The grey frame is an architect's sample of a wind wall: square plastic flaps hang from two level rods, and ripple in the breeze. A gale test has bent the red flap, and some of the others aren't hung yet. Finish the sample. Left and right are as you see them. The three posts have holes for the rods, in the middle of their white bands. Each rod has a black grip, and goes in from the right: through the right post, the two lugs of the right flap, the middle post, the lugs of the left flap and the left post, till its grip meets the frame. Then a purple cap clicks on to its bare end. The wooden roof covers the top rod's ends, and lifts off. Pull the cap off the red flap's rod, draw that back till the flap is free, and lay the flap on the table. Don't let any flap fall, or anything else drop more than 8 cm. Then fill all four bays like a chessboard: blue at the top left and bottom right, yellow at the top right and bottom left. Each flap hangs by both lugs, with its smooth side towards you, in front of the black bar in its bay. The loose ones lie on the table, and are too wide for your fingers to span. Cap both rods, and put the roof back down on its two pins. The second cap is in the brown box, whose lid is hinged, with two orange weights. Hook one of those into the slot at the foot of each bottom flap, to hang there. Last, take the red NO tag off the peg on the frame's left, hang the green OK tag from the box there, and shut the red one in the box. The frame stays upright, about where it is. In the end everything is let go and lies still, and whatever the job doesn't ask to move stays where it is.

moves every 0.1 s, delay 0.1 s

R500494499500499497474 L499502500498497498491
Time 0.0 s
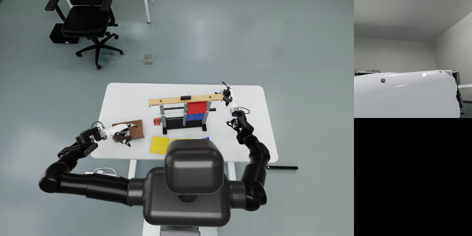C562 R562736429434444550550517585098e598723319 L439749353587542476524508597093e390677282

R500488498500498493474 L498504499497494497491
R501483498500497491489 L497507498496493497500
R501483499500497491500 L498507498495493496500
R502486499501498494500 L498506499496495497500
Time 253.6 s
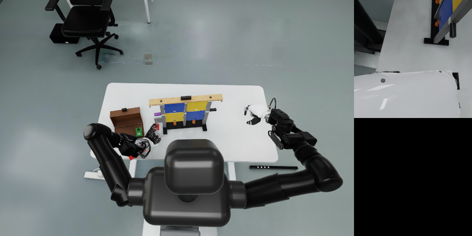C562 R592729370451587501484490598037e614655281 L466770376517506598487599496060e419678326

L491497494501514511490e503481495
L491498494500515511490e504481495
L493497498500516512490
L491498500500514512490
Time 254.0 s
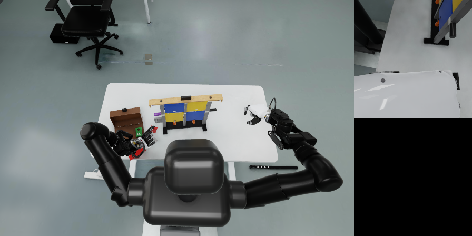C562 R592729370451587501484490598037e614655281 L462770372535510593473596499060e419672325

L489499503500514512490
L489501503500514512490
L489502505500514513490
L490503505499514513490
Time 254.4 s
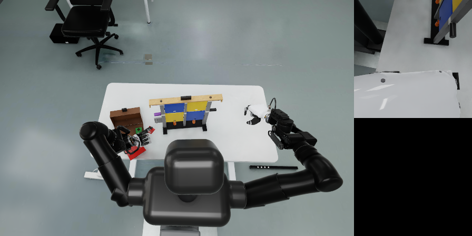C562 R592729370451587501484490598037e614655281 L457771372552521583455589506060e422667323

L489503505500514513490
L489503505500515513490
L489504504499515513490
L489503505499514513490
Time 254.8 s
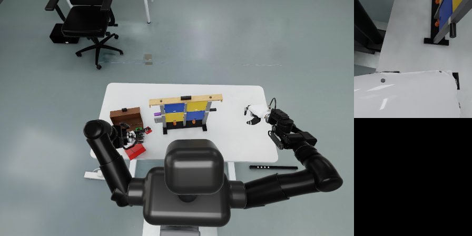C562 R592729370451587501484490598037e614655281 L452773373563533570441580516060e426664324

L489504504499514513490
L489504504500514513490
L489504504500514513490
L490504503499515513490
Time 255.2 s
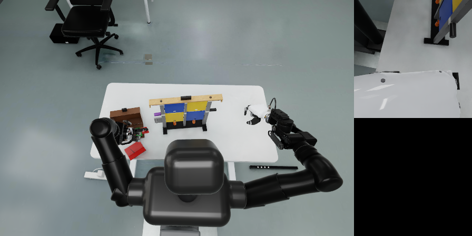C562 R592729370451587501484490598037e614655281 L447774374568545558433570526060e431663326

L490504504499515513490
L490504504499514513490
L490504503499514513490
L490505503499515513490
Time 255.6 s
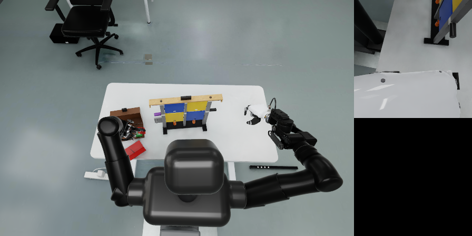C562 R592729370451587501484490598037e614655281 L442776375569558543428557539060e437663328

L489505503499515513490
L489506503498514513490
L490506502498514513490
L490506502499515513490
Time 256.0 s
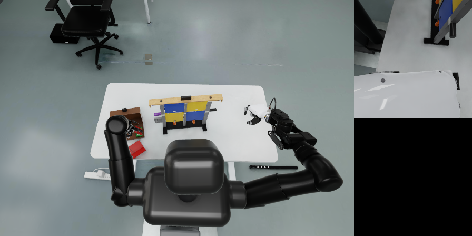C562 R592729370451587501484490598037e614655281 L437778376564572527428545553060e443664330

L489506502499515514490
L489506503499515514490
L490506503499515513490
L490506502499514513490
